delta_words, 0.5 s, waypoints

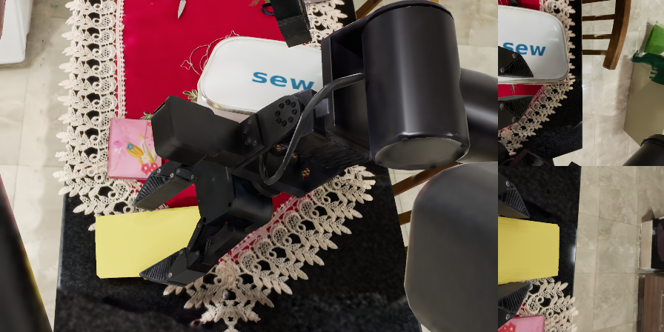R 13 673 314, -56 82 -10, -16 1 99, 77. L 147 510 497, 47 82 -33, -9 -33 -94, 22. Camera 697, 16 84 52, 98 -18 0

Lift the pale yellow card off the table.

R left 1 up 10 away 3 tipleft 1 close 11 L right 0 open 2
